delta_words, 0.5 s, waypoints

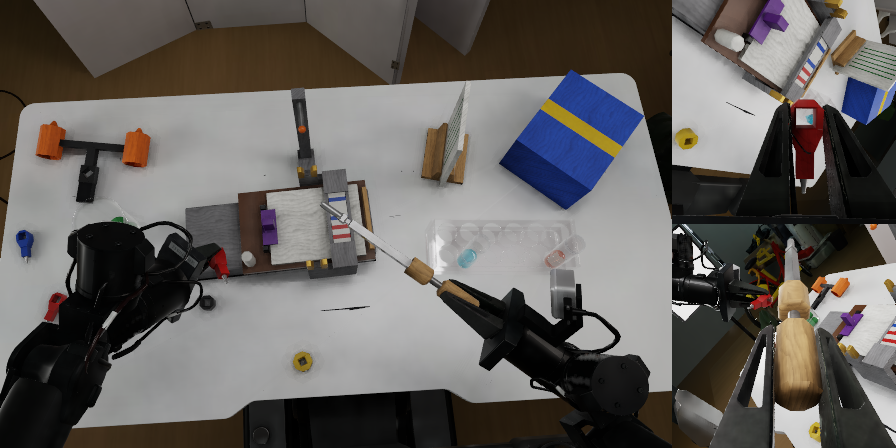R 140 618 107, -82 -11 57, 37 66 66, 22. L -164 654 160, 39 72 57, 45 -69 57, 21. Camera 895, 0 95 30, 100 0 0

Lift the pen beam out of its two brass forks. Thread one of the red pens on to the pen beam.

R right 32 up 44 near 53 tipnear 1 ccw 17 tipleft 5 close 22 L right 77 up 93 near 19 tipaway 18 cw 25 tipright 21 close 21
